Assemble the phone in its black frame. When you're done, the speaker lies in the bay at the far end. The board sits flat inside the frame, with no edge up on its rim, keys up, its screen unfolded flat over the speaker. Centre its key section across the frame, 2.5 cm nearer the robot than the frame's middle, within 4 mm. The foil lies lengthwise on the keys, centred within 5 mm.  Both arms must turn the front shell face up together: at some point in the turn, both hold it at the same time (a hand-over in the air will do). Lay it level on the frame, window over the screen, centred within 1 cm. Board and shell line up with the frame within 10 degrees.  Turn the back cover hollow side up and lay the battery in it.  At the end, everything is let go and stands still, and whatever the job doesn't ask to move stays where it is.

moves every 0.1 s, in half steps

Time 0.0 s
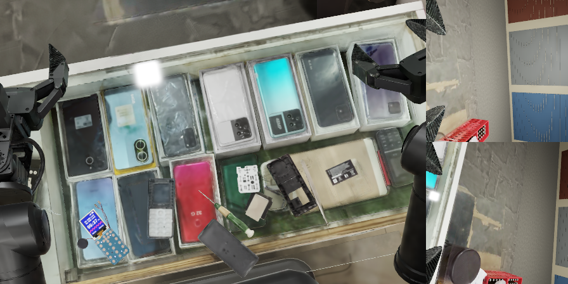C576 R562718354463557573590503544095e572715239 L416721352494526596600503506095e435717207

R502498494505490505500 L502502494496504501500
R501498490510480509500 L501502490489508501500
R511506482513476512500 L498498485487512503500e442486501
R512506480515472514500e538496459 L498492485487514503500e432480504
R516510479512472516500e555492465 L495498482484514504500
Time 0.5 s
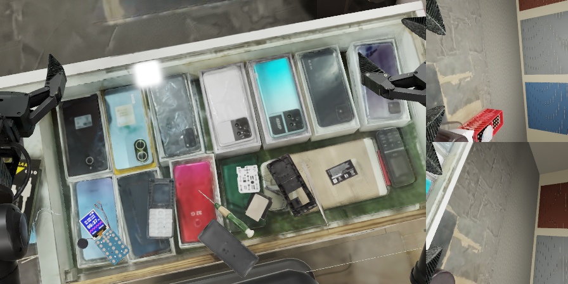C576 R560716351441542568577505564095e575715233 L417723348503537593600503496095e425714208

R520510479511472511500 L498496483482516504500
R518508480513472512500 L496494482482516504500
R513504483515472514500e547486496 L496492484484514504500
R513504483515472514500e553482502 L496494484485514502500
R515510481513470512500 L498496485485516502500
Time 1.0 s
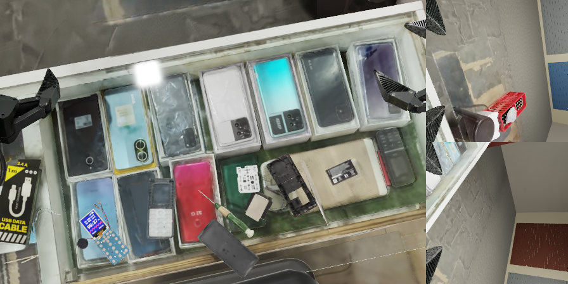C576 R562716346419524553555502583095e586712232 L418724343515552584598502481095e414709212

R513506483513470512500 L496496484484514504500
R511500489515470514500 L498498483482514504500
R509498488515470514500e536478545 L500498484483516502500
R507498489515470514500e538474550 L496498482482516504500
R508500486515470512500 L496500482482514504500
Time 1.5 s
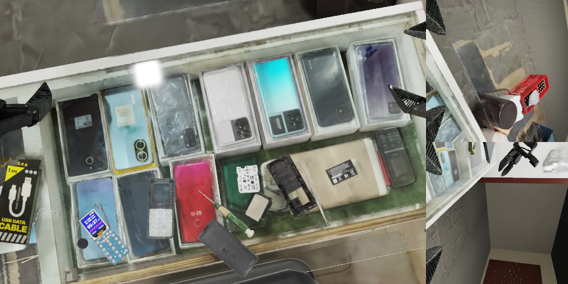C576 R564716341405507529529494596095e593707241 L418725338525565572594500467095e403700217

R506498487515470514500 L498498483484514504500
R502496492502476509500e527472547 L498500483482516504500e452448518
R499496496489484501500e540470519 L496500482482516504500e451444520
R500504494478500488500 L490500483482514504500
R496508499472514482500 L497502481482516504500
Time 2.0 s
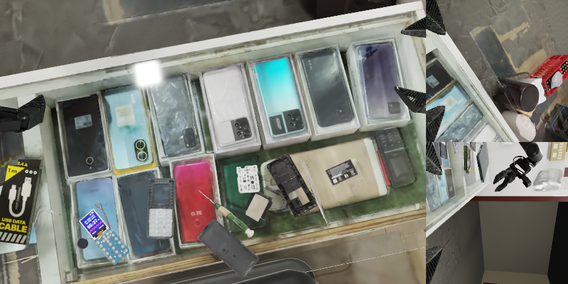C576 R563715340402506519519502598095e600702247 L419726332534576556589495454095e392689222

R494510492473516478500 L496502482482516504500
R495508495473518478500e549478443 L496500482482514504500
R495506495472518480500e547474450 L496500482482514504500
R494510492472516480500 L499500481482516504500e473442522
R493506496474518481500 L498502479482516504500e476444518
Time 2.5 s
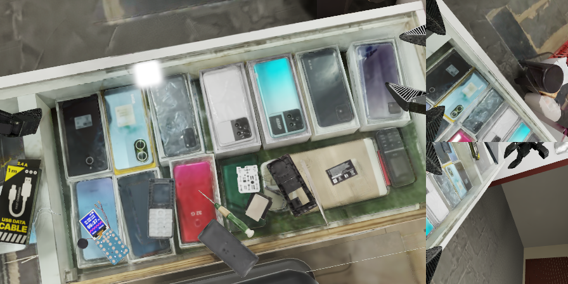C576 R562717341410529531538522590095e609698236 L420728326539584537581487443095e386677227

R494502498474518481500 L494502476484516504500
R492502498474518481500 L500508463486516505500
R492500500474518481500 L503516451486516505500
R491498502474518481500 L507520442491516504500
R493494504476518481500 L509524436497514503500
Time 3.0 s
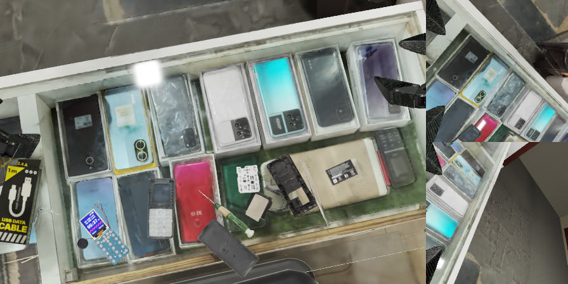C576 R561719341422551536557534575095e613694237 L421730317541588523574483434095e382670227

R490494506476518481500 L513528431500510500500
R490494508476518483500 L514532431502506501500
R489488509476518483500 L513532431504504501500
R489488511476518483500 L515532429506504500500e479464424
R494488513478518482500 L513534429508504500500e477446423
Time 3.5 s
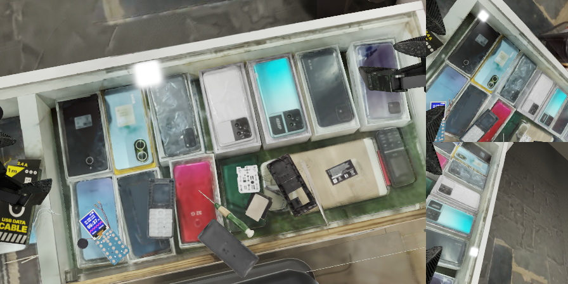C576 R558720341438571533574540554095e613688252 L425737299543587526569487429095e378664209

R504496507471524478500e542404565 L509534428508504502500
R505496505465528476500e537394570 L514536425506502500500
R509494506460532473500e536376572 L513538423506502500500
R517494507456534470500e528374574 L509540420504504501500
R528500505453538467500e511388573 L510542416501504502500
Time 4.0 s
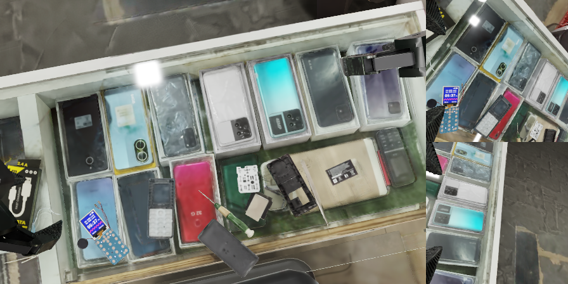C576 R553720342449582526583539539095e618673263 L429743286543584533568494427095e374640199

R534500505466530472500e505420549 L507528444
R529498508473524478500e493448540 L509522453500502500500
R514498510481516485500 L509518461506502500500
R498496508487510488500 L509522451502502499500
R495498505491506494500 L505516466
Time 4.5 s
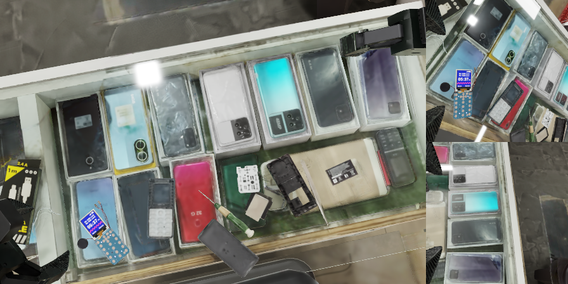C576 R558721342469594513595529513095e616662273 L431749274544583535566497425095e375631199

R493498504493506496500 L505512474502500501500
R497500503491506494500 L506510479
R496500501493504496500 L507510475
R495498503495504497500e497482512 L503508482502502501500
R498500501495504497500e499478510 L502506484
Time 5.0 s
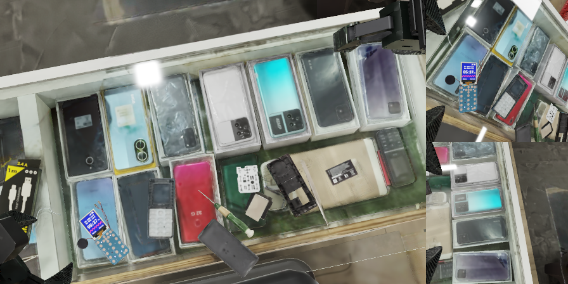C576 R556721342474596508596526506095e614661277 L432751269544582537566499425095e375629199

R501496502495504497500 L502508484
R501498502495504497500 L504506486500500500500
R499500502495504497500 L504506486502500499500
L503504488
Re503484503 L500504492
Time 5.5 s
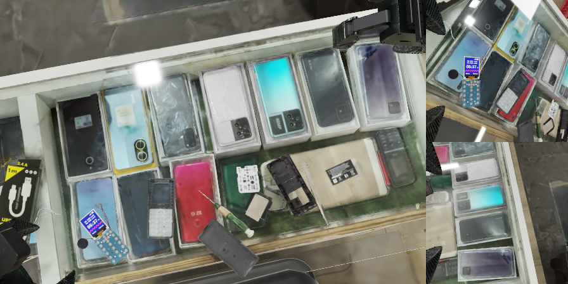C576 R557721343476597505597524503095e613659278 L433752267544581538566499425095e375629198

Re504484501
R505498503
hold
R497502497
hold
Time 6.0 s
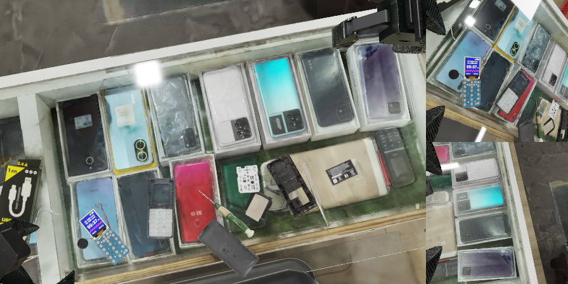C576 R557721343476597505597524503095e613657279 L433752267544581538566499425095e375629198

hold
hold
hold
hold
L509520505500500500460
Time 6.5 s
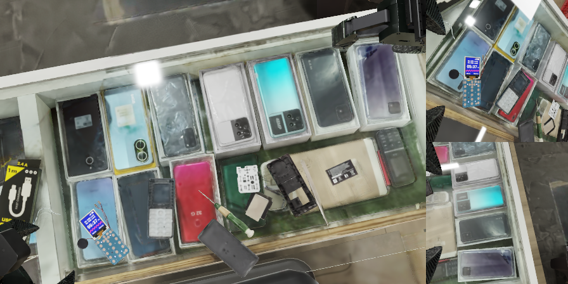C576 R557720343476597505597524503095e613657279 L433752267544581538566499425095e375629198

L517538507500500500460
L519540507500500500460
L513530506500500500460
L509524506500498500472
L505522503500498500482
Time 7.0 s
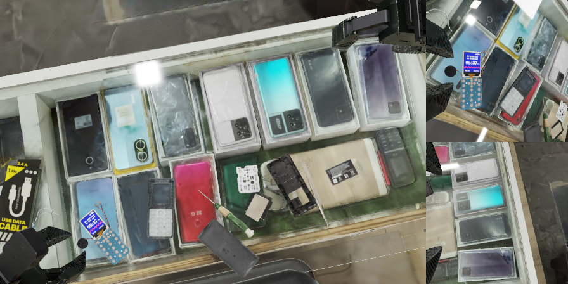C576 R557720343476597505597524503095e613657279 L436761267544582538566500425036e374641197

L503518503501500498492
L501516502
L501516502
L504516501
L502516501
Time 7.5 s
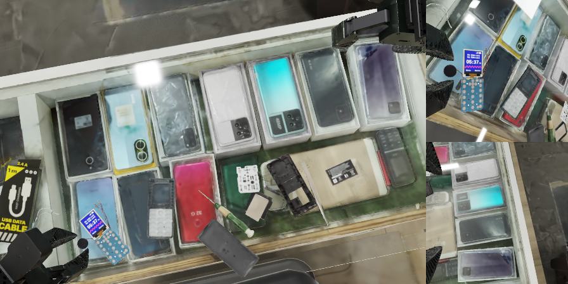C576 R557720343476597505597524503095e613657279 L437765268544581538566500425031e374646196

L501510502
L499506502
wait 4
L498504499
L498504499
L498504499
L497504497
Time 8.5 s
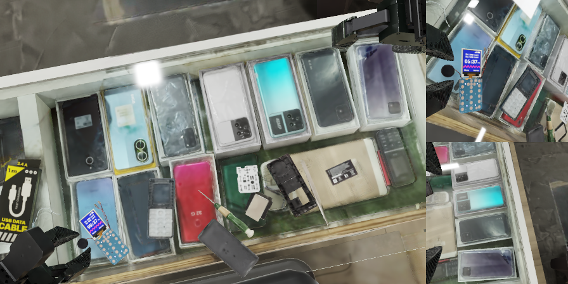C576 R557720343476597505597524503095e613657279 L438765268545581538566499425031e375648196

L497504497
L497504497
L497504497
L497504497
L497504497
L497504497
L497504497
L497504497
L497504497
L497504497
L497504497499500502478
L497504497499500502478
L495502497499498502483
L493502496498498501492
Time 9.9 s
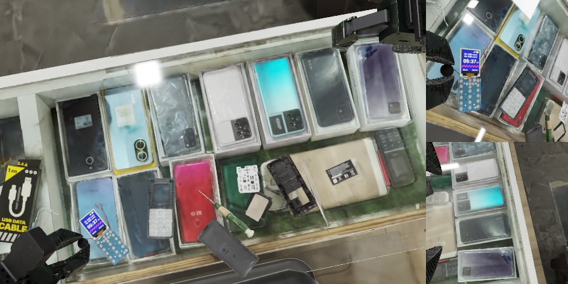C576 R557720343476597505597524503095e613657279 L438765269545581539566500425018e375647196

L493502496498500501492
L495502497499500502492
L501468498
L506432500
L538434514
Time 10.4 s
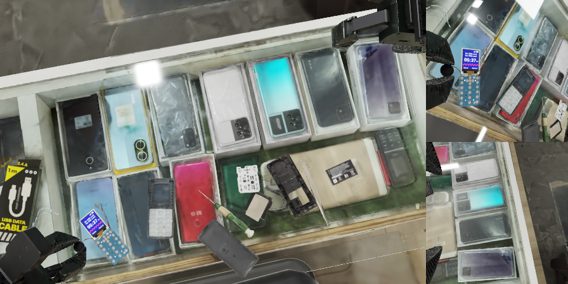C576 R557720343476597505597524503095e613657279 L437760267543582537567499426018e374641197

L561456527
L578466527
L554472523
L555480525
L564488526
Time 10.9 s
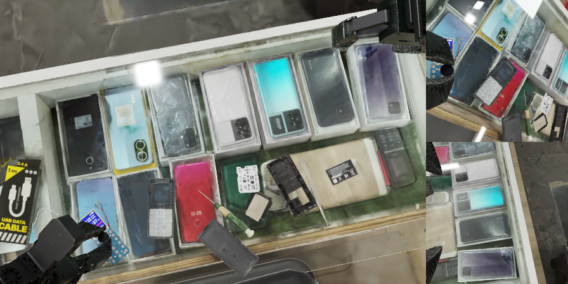C576 R557720343476597505597524503095e613657279 L451755271542583537566500425018e375653197

L583484531
L559484526
L560484524
L565488526
L584486527
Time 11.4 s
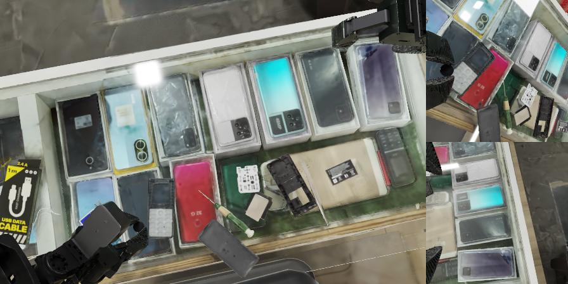C576 R557720343476597505597524503095e613657279 L465754275542583537566500425018e381674199

L558486524
L558486522
L564490526
L580488526
L556488521
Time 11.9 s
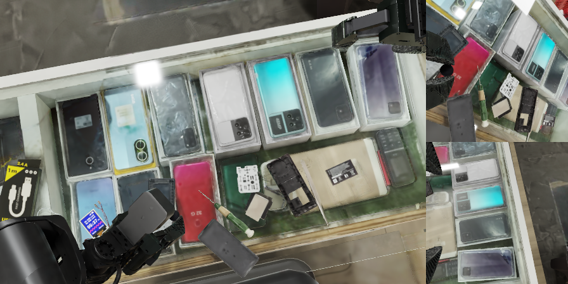C576 R557720343476597505597524503095e613657279 L482753281543582538566500425018e395694210

L555490519
L562492523
L579490523e560538562
L555490519e530512552
L550492522
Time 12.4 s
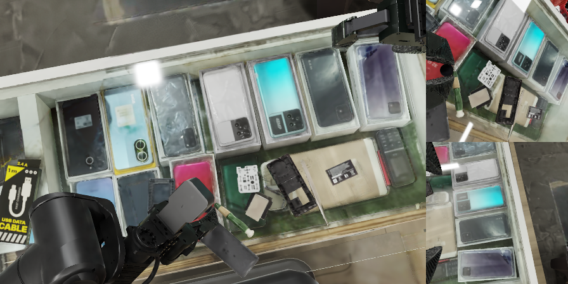C576 R557720343476597505597524503095e613657279 L495753284544582538566499425018e406702219

L562492525
L575490522
L555492519e528500549
L544492514e510488548
L533496517
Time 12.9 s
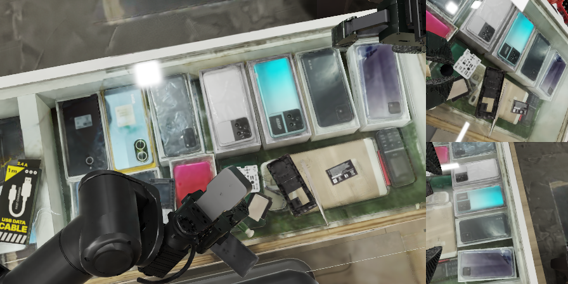C576 R557720343476597505597524503095e613657279 L508752288543582538566500425018e416706229

L536492514
L530492510e508490533
L522494510e497482534
L513496512
L514496510
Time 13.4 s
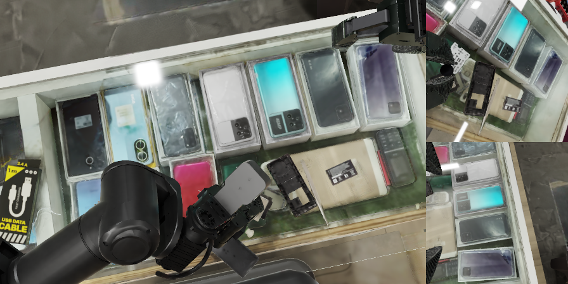C576 R557720343476597505597524503095e613657279 L515752290543582538566500425018e420705236

L519494507e500486525
L517494507e495482528
L510496509
L506494508
L507492504
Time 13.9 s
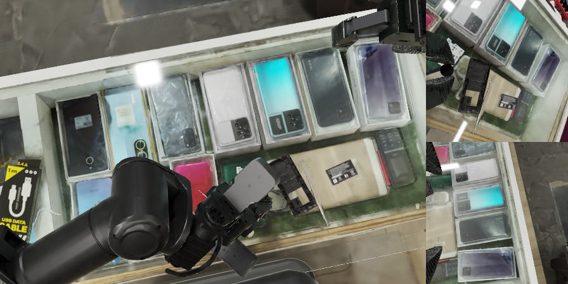C576 R557720343476597505597524503095e613657279 L518752291543582538566500425018e420703240

L503494505
L503494503
L501494502
L501494502
L501494502
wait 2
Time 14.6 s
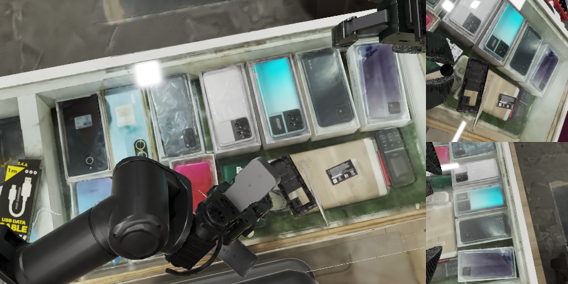C576 R557720343476597505597524503095e613657279 L518751291544581538566500425018e421703240

hold
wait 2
L521508522
L540514542
L535508530
L528510526e518486532
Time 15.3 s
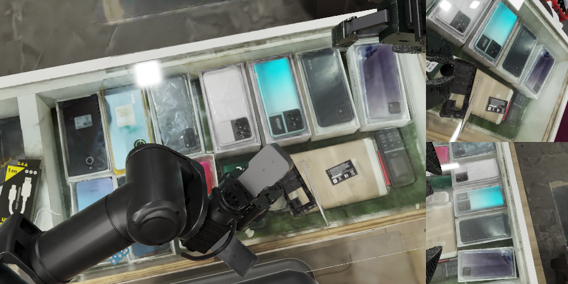C576 R557720343476597505597524503095e613657279 L524753298544581538566499425018e426702244

L528516528e518484534
L526516528
L523514521
L517510513
L509514506
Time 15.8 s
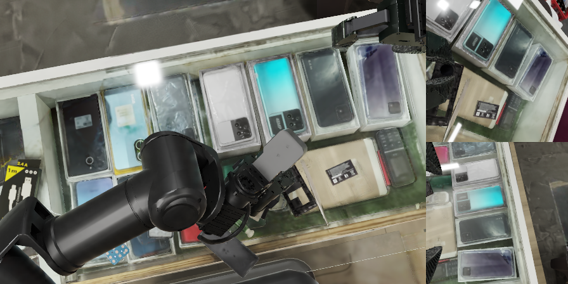C576 R557720343476597505597524503095e613657279 L529756303544581539566500425018e430700249

L506518502
L504518499
L504516499e498492508
L504516499e498492508
L500518500
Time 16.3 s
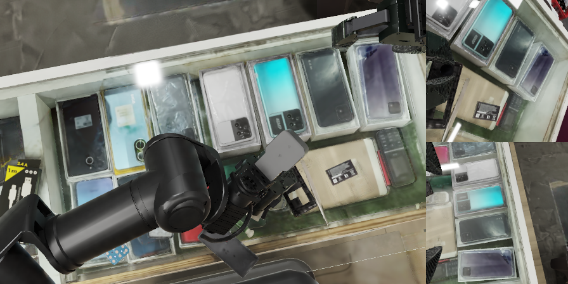C576 R557720343476597505597524503095e613657279 L530760304544581538566500425018e429699250

L500516500
L501510498
L501504498
hold
hold
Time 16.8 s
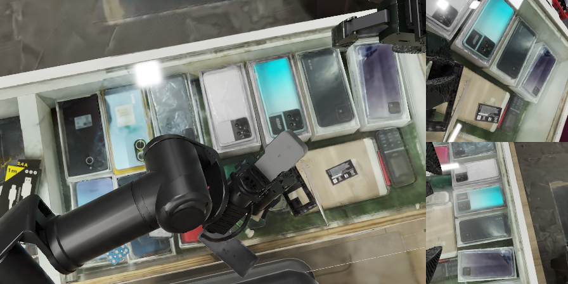C576 R557720343476597505597524503095e613657279 L530761304544581539566500425018e430699250

L501502498498500499534
L501502498498500499534
L501500498500500500527
L500500500500500500510
hold
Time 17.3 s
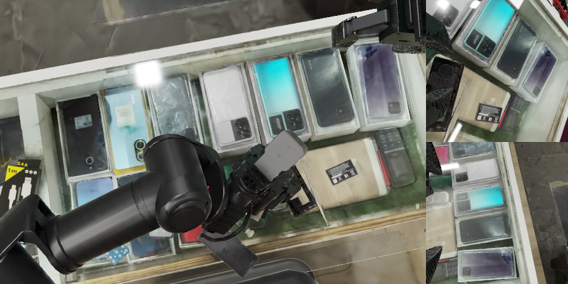C576 R557720343476597505597524503095e613657279 L530761304544581538566499425050e430699250

hold
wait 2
L496464499
L495430497498498499500
L473434493492484500500
L451458483485470500500
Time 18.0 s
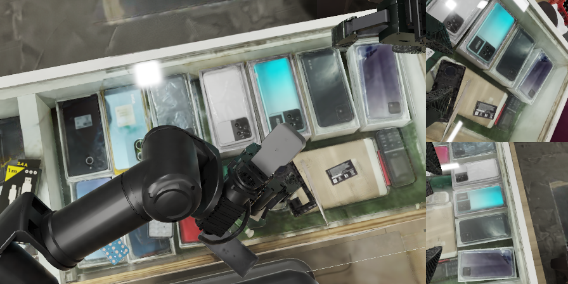C576 R557720343476597505597524503095e613657279 L527752302541583537570497428050e430699251

L465486484490480499500
L462500479488480499500e477506479
L445504473483472502500e466506474
L434510470481468503500
L438508469481466501500
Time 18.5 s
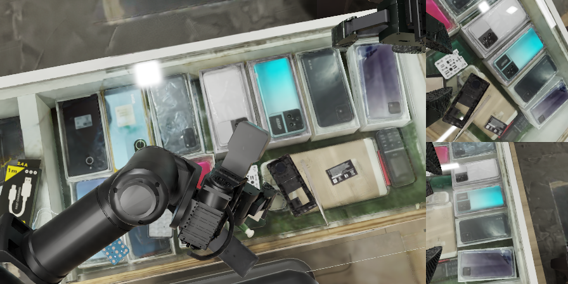C576 R557720343476597505597524503095e613657279 L513751295531589534587489451050e423702243

L437508466481466501500
L437508464479466501500e448492469
L437508466479466501500e443484474
L432506469482468504500
L434506468483468502500
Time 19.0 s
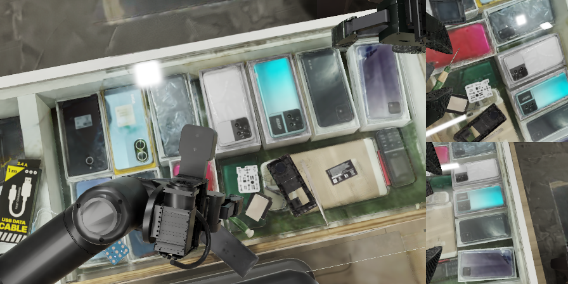C576 R557720343476597505597524503095e613657279 L496752287521594526597483483050e412701234

L437508464481468501500e448480469
L435508466479466502500e444470477
L434504470481468503500
L434504468482468504500
L435506466481466503500e449464474
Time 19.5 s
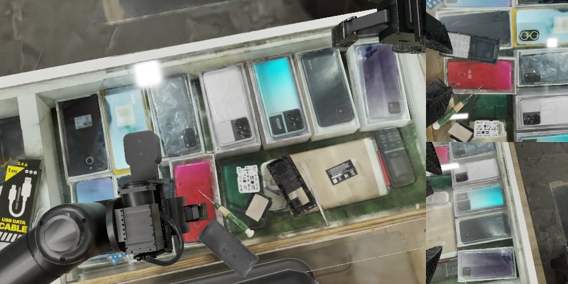C576 R557720343476597505597524503095e613657279 L480754278514598513597484516050e400696226

L435506466481468503500
L436504470483468502500
L435506466481466501500
L435506464481466503500e455452475
L460504479489482503500e463454498
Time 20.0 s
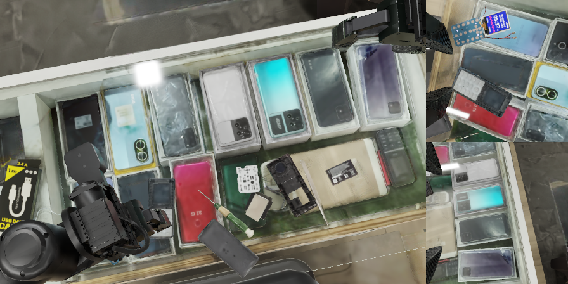C576 R557720343476597505597524503095e613657279 L466755270512599500589489545050e391688219

L462500486491486504500
L463500482489480501500
L459502483489480501500
L477502485492488500500e480468497
L479502492496490501500e481466503
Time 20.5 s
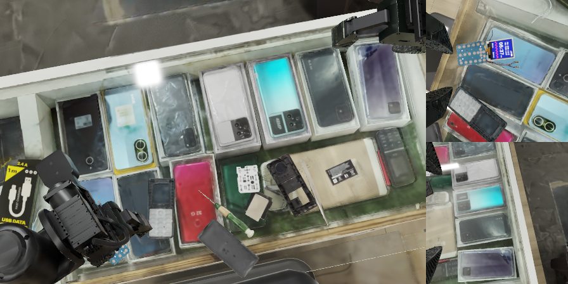C576 R557720343476597505597524503095e613657279 L458756266512599493582494558050e385680217

L475500491495490503500
L477500492495490503500
L483500493496492501500
L486500492496494501500e489476501
L484502491496492501500e487474503
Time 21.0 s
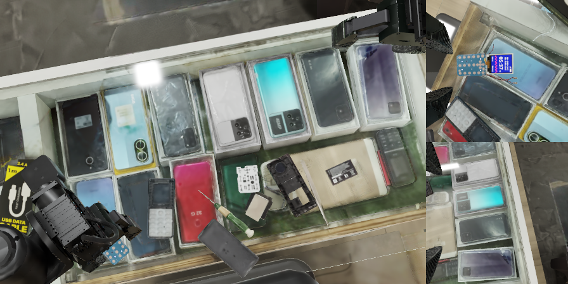C576 R557720343476597505597524503095e613657279 L454756264512599490577498564050e382675216

L481500495496492501500
L485500496498494501500
L490500499
hold
hold
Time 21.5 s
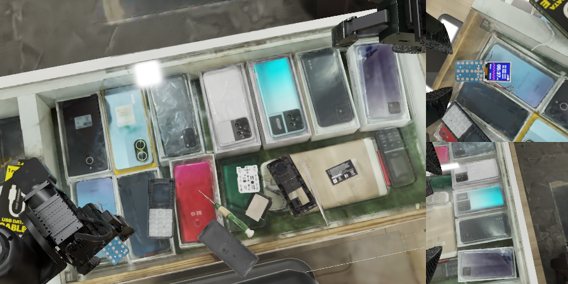C576 R557720343476597505597524503095e613657279 L452756263511599488575499566050e381673216

hold
L494516507
L488528513
L488532513
L493524511
L497522505
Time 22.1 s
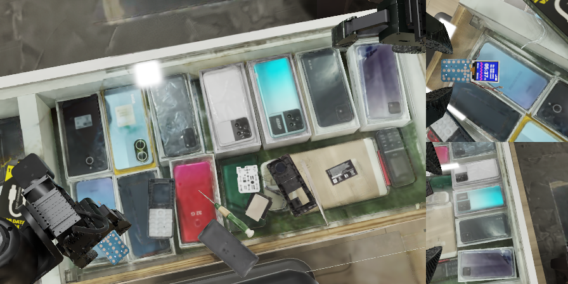C576 R557720343476597505597524503095e613657279 L449761266511599489575499566050e382674217

L499520502e501496513
L501518498e499492512
L498514501
L497514503
L497514503
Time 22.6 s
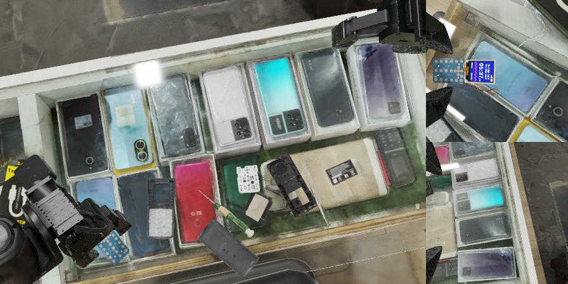C576 R557720343476597505597524503095e613657279 L449766266511599489575499567050e382674219

L499510502
L500506500
hold
hold
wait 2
L502502499498502499478
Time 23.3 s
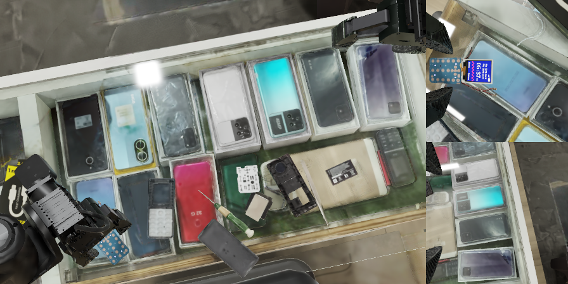C576 R557720343476597505597524503095e613657279 L449767267511599489575499566048e382674219

L501500498498502499478
L500500500500500500483
L498502499500500500490
L498500499500500500490
L498500499500500500490
L502470501
L504440501
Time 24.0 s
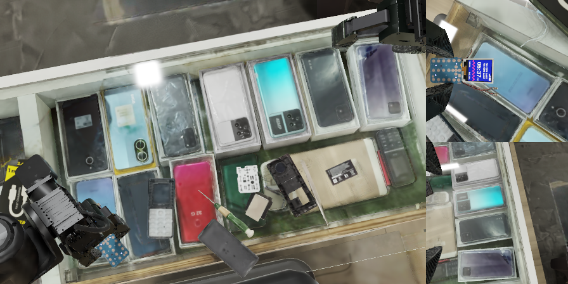C576 R557720343476597505597524503095e613657279 L450763266511598487575500566038e383674219

L530438512502504499490
L553454519504506499490
L562464515503506497490
L566476516503506497490e520510549
L569486519503506497490e526512557
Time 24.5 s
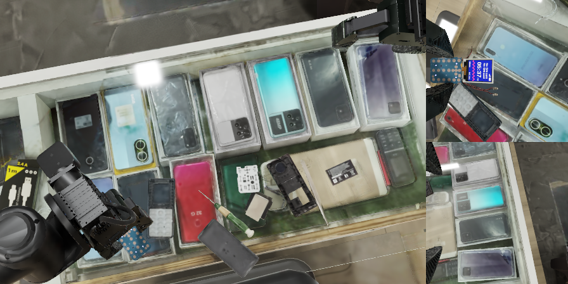C576 R557720343476597505597524503095e613657279 L462755269512599488578498563038e386676227

L571490515503508497490
L569492514503508497490
L571494515503508497490
L570496517502508499490e539504564
L571496515502508499490e539494569
